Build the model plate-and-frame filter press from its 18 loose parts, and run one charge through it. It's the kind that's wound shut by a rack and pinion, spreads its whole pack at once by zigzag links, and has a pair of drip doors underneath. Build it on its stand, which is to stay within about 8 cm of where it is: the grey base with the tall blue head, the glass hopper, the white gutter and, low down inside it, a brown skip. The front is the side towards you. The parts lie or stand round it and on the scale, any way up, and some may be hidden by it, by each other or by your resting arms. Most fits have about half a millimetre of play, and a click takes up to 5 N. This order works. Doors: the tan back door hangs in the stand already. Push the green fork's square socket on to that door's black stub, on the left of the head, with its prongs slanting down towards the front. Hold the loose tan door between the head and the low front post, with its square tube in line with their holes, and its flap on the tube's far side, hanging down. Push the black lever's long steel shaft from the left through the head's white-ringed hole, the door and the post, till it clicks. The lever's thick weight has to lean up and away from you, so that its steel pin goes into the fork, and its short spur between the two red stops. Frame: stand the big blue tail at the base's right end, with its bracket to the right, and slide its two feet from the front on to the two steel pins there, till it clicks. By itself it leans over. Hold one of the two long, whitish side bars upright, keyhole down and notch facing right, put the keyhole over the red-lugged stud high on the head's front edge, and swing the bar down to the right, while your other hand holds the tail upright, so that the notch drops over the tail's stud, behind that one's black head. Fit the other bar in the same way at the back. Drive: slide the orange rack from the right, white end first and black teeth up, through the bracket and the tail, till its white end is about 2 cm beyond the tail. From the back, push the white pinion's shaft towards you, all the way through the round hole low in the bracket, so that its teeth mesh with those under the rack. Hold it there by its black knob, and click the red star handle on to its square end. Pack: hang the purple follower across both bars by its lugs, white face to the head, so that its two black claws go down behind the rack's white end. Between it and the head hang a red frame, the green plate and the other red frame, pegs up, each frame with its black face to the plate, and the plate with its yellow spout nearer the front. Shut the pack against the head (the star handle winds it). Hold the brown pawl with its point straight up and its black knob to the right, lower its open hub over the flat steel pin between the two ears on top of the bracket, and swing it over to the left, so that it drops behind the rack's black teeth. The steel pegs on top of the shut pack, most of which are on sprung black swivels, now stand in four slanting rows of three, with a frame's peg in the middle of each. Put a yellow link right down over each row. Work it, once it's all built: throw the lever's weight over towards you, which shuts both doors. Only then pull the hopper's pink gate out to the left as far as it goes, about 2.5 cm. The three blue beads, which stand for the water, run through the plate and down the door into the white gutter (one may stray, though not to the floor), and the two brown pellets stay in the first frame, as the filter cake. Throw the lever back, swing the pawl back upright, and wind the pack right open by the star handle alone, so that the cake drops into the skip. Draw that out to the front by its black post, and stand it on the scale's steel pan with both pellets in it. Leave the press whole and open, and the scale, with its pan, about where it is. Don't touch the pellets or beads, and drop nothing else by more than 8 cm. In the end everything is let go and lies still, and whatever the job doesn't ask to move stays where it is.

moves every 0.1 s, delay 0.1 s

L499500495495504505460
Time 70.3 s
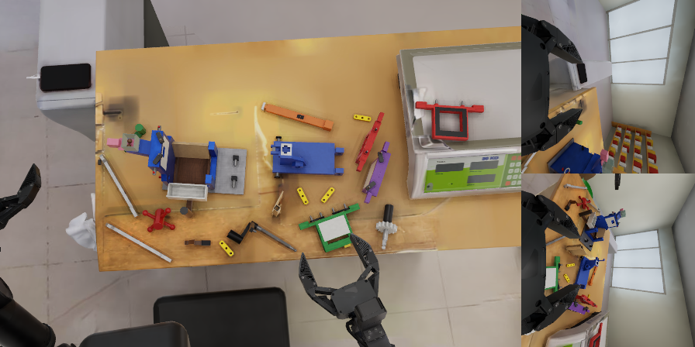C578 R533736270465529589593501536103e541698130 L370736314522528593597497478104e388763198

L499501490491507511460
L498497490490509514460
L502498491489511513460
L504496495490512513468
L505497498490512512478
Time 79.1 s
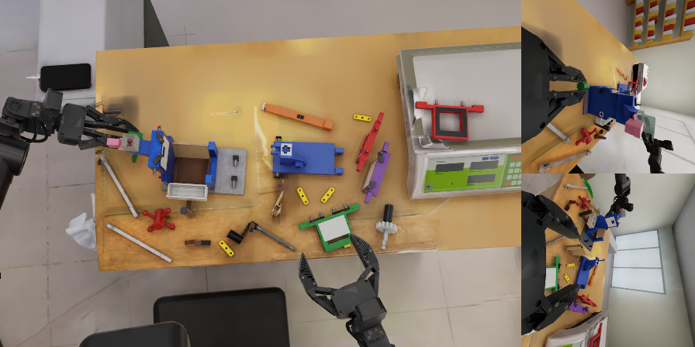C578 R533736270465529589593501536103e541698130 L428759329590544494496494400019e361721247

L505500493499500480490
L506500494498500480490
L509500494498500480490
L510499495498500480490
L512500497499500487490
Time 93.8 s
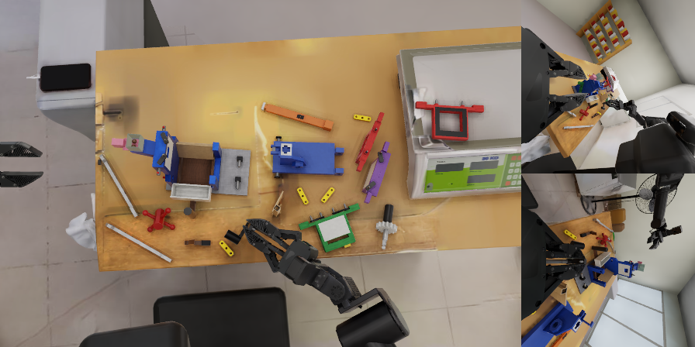C578 R493754278424536554552484584011e577714166 L395714302597523504493547412035e335713217

R481445522488493505490 L537462509505510485500
R478443524489493504490 L542463509504510485500
R479444527488494503490 L544465509504510486500
R483453525491495502490 L539473506503509488500
R487462522493496501490 L533478504502508489500
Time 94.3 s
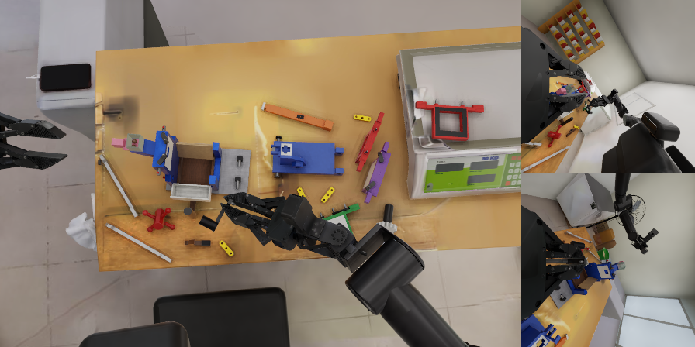C578 R482729287415540534542515589011e588706196 L414697306599498489492555417036e346721232

R488468518492496501490 L530482503502507490500
R492479513495498500490 L521489502502505494500
R491478514494498501490 L520491500502505494500
R488473515491497502490 L523491500502506492500
R486469519491497501490 L528491499502507491500
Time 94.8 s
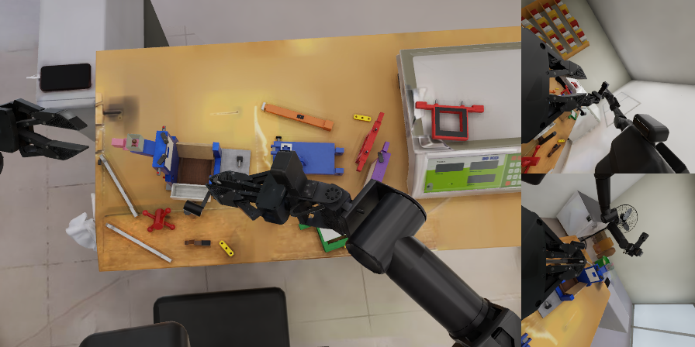C578 R476715293412541522536530588011e588686215 L425690307597484480493559420036e356724241

R491479513495498500490 L520494499501505494500
R490479513494498500490 L517497497501506494500
R486474515490497501490 L518499495501507492500
R484470519490496501490 L523500494501507491500
R490481514494498501490 L516502495501505494500
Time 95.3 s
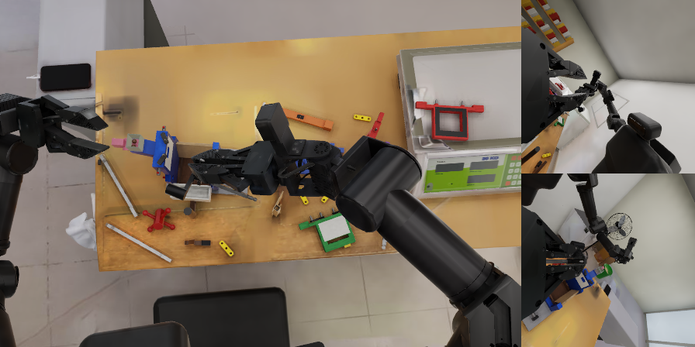C578 R469703300410542510531544584011e581667229 L435687306591472469493562422036e366728246

R490481514493498500490 L513501495500503497500
R486476515488497500490 L513499495
R483472519489496500490 L515498493500502499500
R485479518490497500490 L510500495
R487484516490498500490 L505501498
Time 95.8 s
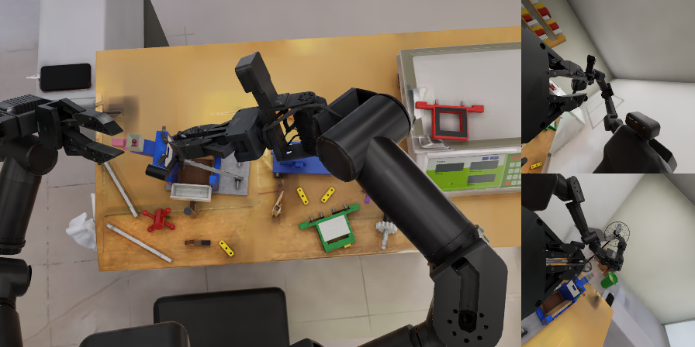C578 R463692306410543498526557578011e569654240 L441687304588468466493563423036e371730247

R489487513491498499490 L502502500e496495501
R491489511493498499490 L502501500e495494502
R493492508496498500490
R495498506495499500490
R496502505494499500490
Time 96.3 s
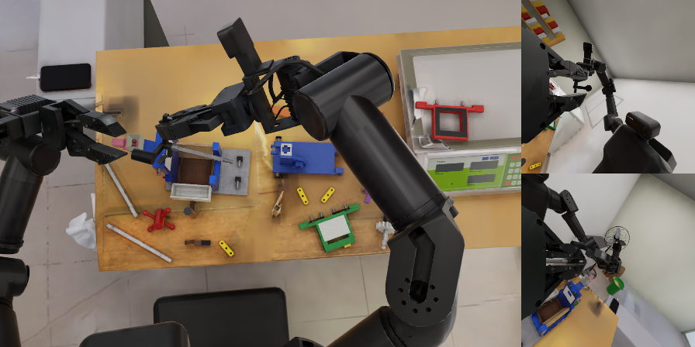C578 R458687311410543488523568569011e554648250 L442687303588468465492563423036e370729248

R495503505494498500490
R496504505495498500490
R496504505495499499490
R497503505495499499490
R497502505496499500490
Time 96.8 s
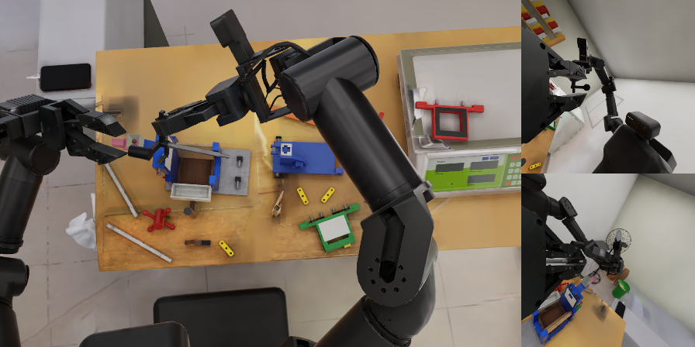C578 R456688313411542481522575563011e547648255 L442687304588468465492563423036e370729248

R498502504
Le497496501
Le497496501
hold
hold
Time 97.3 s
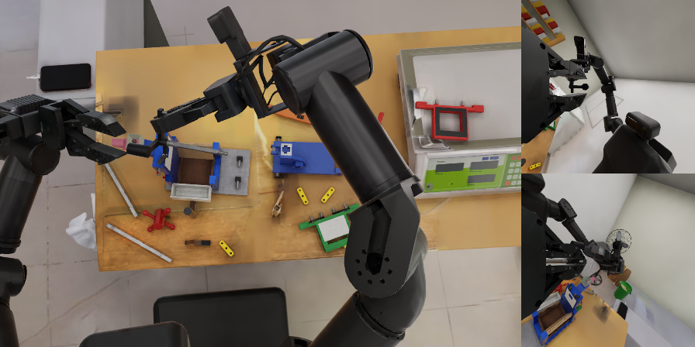C578 R455689314412542479522576561011e544649257 L442687304588468465492563423036e369728248

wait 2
L509498497
L515497494
L516498492
L510500495
L509499496
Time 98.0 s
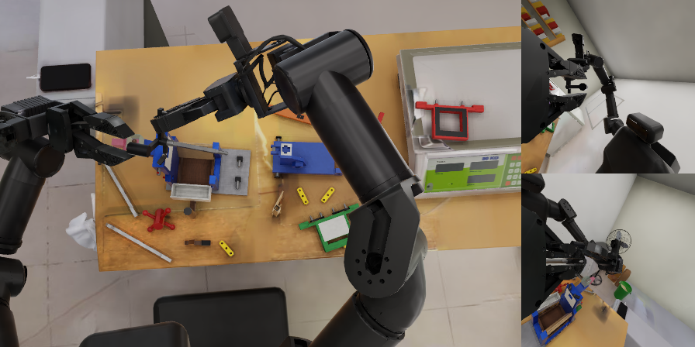C578 R455689314411542479522576561011e544649257 L446685302588468465493563423036e369729248

L510499496
L510499495
L508499495
L507499496
L507500497
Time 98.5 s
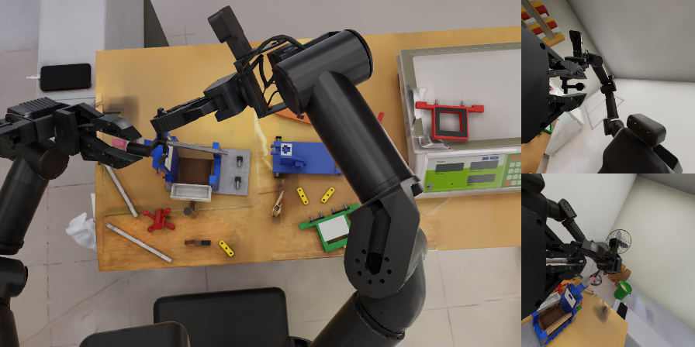C578 R455689314411542479522576561011e544649257 L450684301588468465493563423036e369729248

L508500497
L506500497500501501464
L503500497500501501464
L502500498500500501474
L501500499500500500481
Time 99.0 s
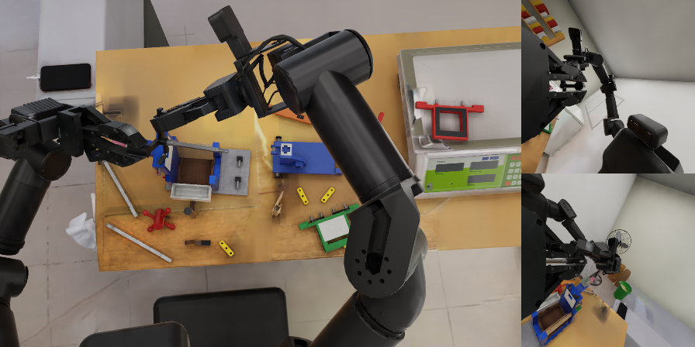C578 R455689314411541479521576561011e544649257 L452684300588468465492563423021e369729248

L501500499500501500481
L501501499500501500481
hold
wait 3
R500500500500500500516
R500500500500500500516
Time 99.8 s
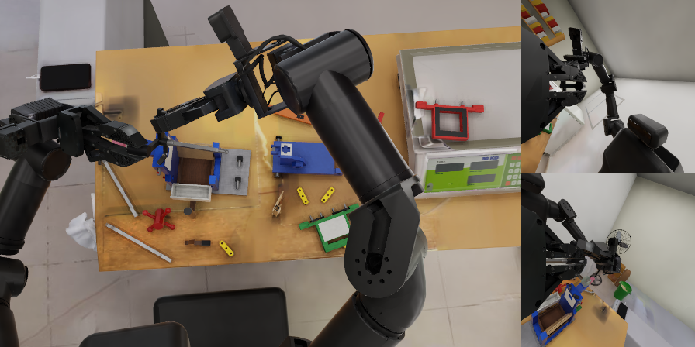C578 R455689314411541479522576561012e544649257 L452684300588469465492563423021e369729248

R500500500500500500514
R500499500500500500506
hold
hold
hold
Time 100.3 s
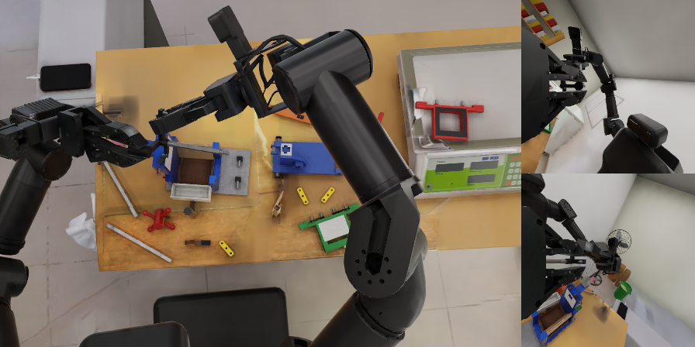C578 R455689314411542479522576561025e544649257 L452684300588469465491563423021e370729248

R512498499
R523496497
R531496500502499495500
R532498503504497490500
R529499505507495487506
R529502505508493485506
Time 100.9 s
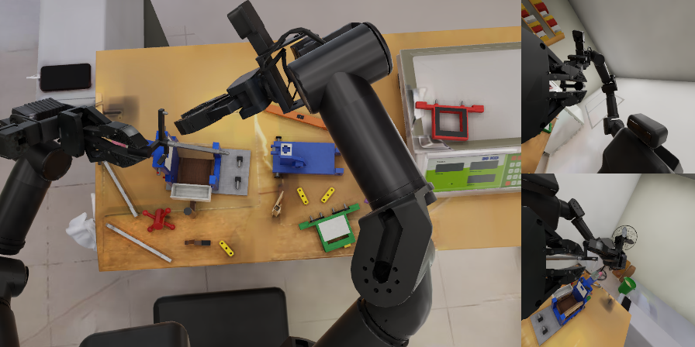C578 R468689314417551478527571565026e545647255 L452684300588469465491563423021e369729248

R528505503507492484500 L488501502
R527507502507492484500 L477503504
R525509500507492486500 L466506504495498503490
R524509499507491487500 L463507501491498506490
R516507498505494492500 L472506500493498506490
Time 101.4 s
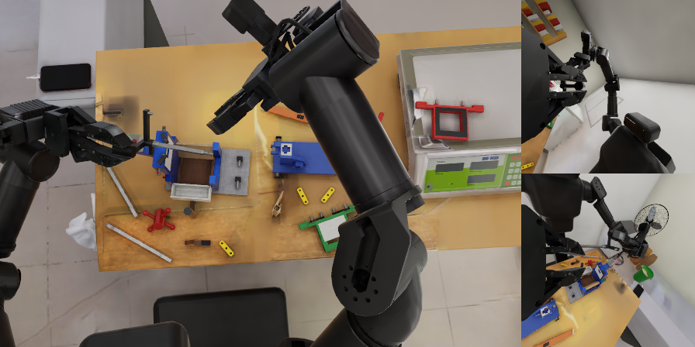C578 R483692315438575476533553578030e540641253 L443685300589469466490559420021e365728245

R513508497504494493500 L474509500492498506490
R518511497505492490500 L470513499489498507490
R516509496504493491500 L471513501490498507490
R514510495504492492500 L472516501490498506490
R516512494505491492500 L471519501488498506490
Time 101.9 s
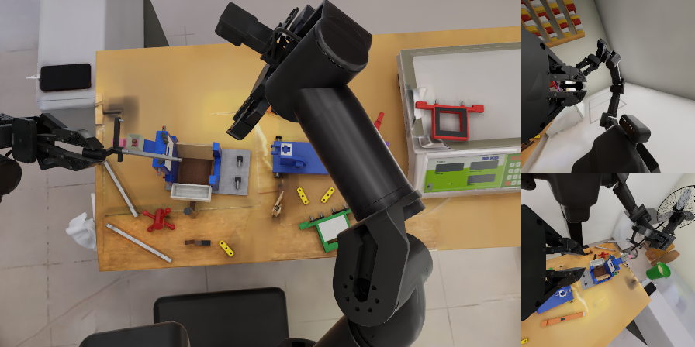C578 R491697314454585476530540586030e541639251 L430691300593474473487544411021e352725236

R514511494504492493500 L472520502489498506490
R514512494505491493500 L474521503489499506490e489498487
R514515493505490492500 L474525505487499505490e491499488
R513513493504491493500 L475523506488498504490
R512514493504491493500 L476524506488498505490
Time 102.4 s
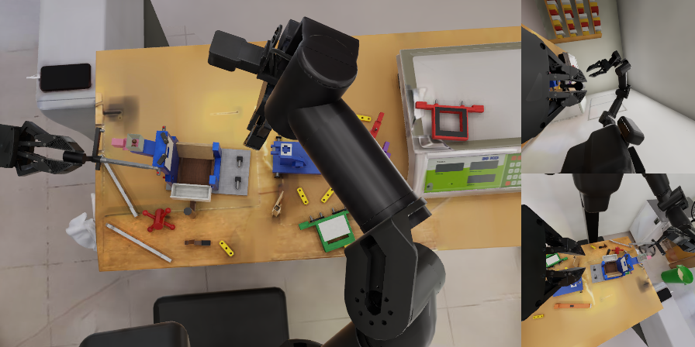C578 R498703311470593478520529594030e544637247 L417701301595478480485523404021e346723230

R513516492505490493500 L477527506487498505490
R511515492504490494500 L479525506488498504490
R511515491504490494500 L481526506487498503490
R511518490505488493500 L480528507485498503490
R509515490504490495500 L483525506487499503490
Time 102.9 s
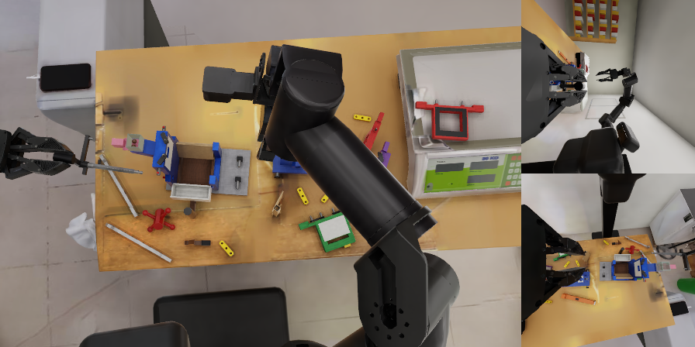C578 R503711308486597482505519598030e548637244 L407714304597481488487499401021e343722227

R509517489503489495500 L485525507487499503490
R510521489505487494500 L486528509485498503490
R507516490503490495500 L490522507489498502490
R506517488503489496500 L492522507488499501490
R508522487505485494500 L492527509484499501490
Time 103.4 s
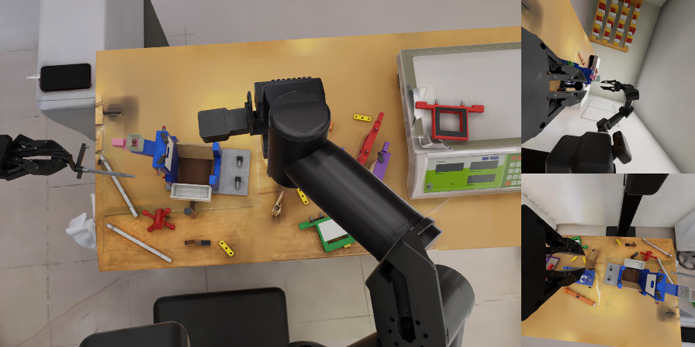C578 R508719303499599488486511598030e552637240 L400727308598483495491475404021e343722227

R508527482504483494500 L496530511481498501490
R506527482504483494500 L499527511481498501490
R505528482504482495500 L504523511481497500490
R503528481504482496500 L508519511482497499490
R502528481504482496500 L514515509482498498490
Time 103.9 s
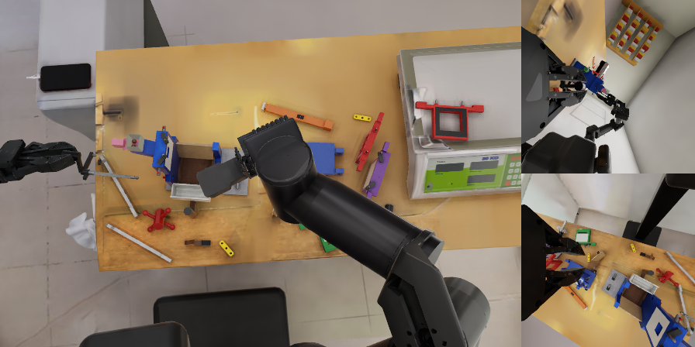C578 R511732296511599500458505590030e557638237 L400741313599484505495444417021e346723230

R501527481504482496500 L518512509482497498490
R499527480503482497500 L518507505488498498490
R498528480503482497500 L517505500493500498490
R497528481503482498500 L515506499497500499490
R496526481503482498500 L514505499
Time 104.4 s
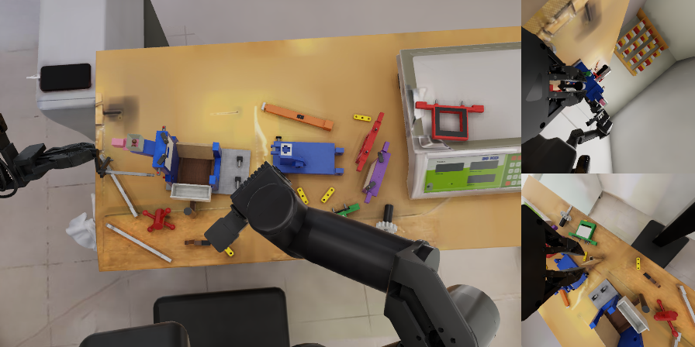C578 R510745289516598513430501572030e560639235 L408747316598483512496427432021e347725231

R497517486501489499500 L508502499
R497515487500491499500 L503499499
R496515491502490499500 Le502504499
R497516488501490499500 Le502504499
R498512490500493499500
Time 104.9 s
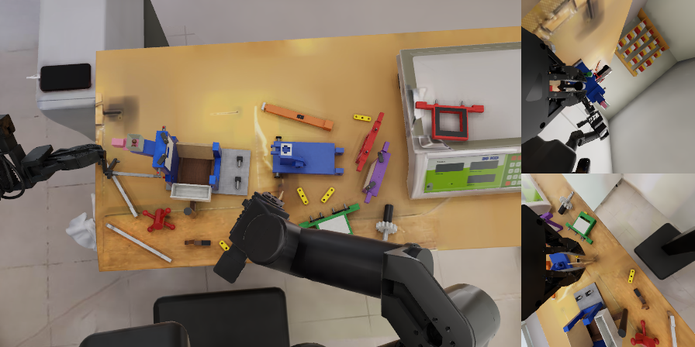C578 R508754283514597521417500555030e560640236 L411748316598483513496427432021e348726230

R499511494499496500500
R500510497
R501509498500499500500
R501508499e495498504
R501508498500498500500
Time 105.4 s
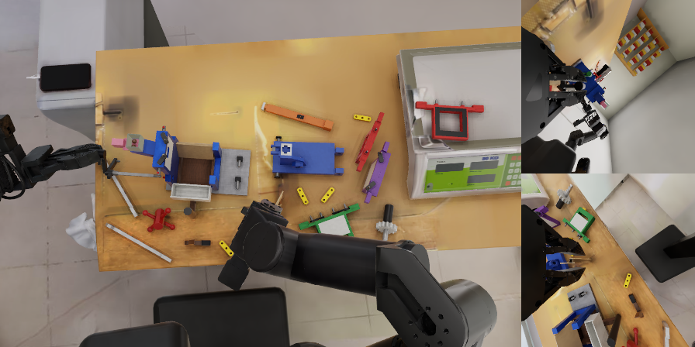C578 R507758282513597523413499550030e559641238 L411748316598483513496427432021e348727230

R501508498
R501508498
R501505498
R501502499
hold
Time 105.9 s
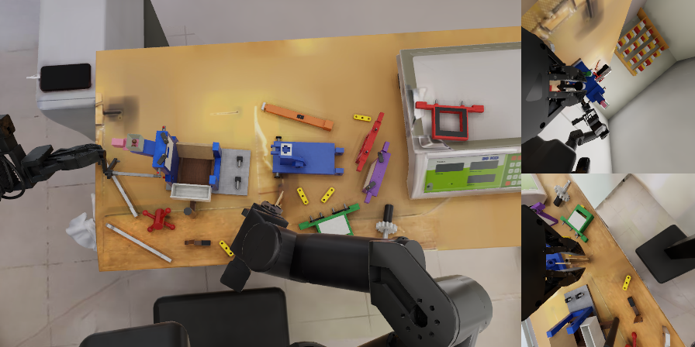C578 R508761282512596523413499549030e558641240 L411747316598483512496427432021e348727230

hold
R501509501
R502515502
R504515500
R503513500
R502511501
